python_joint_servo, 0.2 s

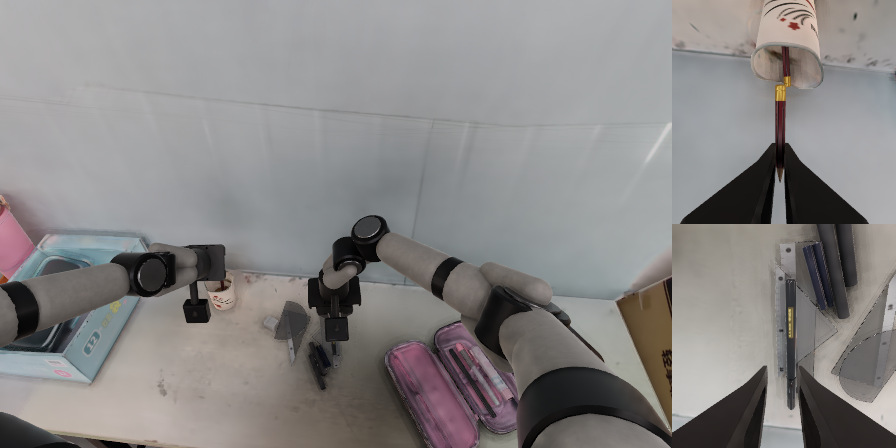R joints -51 12 -58 -65 -52 -51 -69, 464 4 56, -1 -1 -100, -6 100 -1, 23. L joints -68 57 -84 -93 -81 -8 -25, 535 259 157, 71 1 -71, -2 100 -1, 6. Camera -4 -13 792, 71 2 -70, 1 -100 -2
right.servo_j([-0.891, 0.207, -1.016, -1.126, -0.912, -0.883, -1.199])
right.gripper.move(0.023)
left.servo_j([-1.181, 0.997, -1.467, -1.621, -1.409, -0.138, -0.432])
left.gripper.move(0.006)

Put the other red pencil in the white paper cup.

right.servo_j([-0.876, 0.179, -1.002, -1.094, -0.943, -0.888, -1.184])
right.gripper.move(0.024)
left.servo_j([-1.168, 0.997, -1.463, -1.599, -1.443, -0.111, -0.404])
left.gripper.move(0.000)
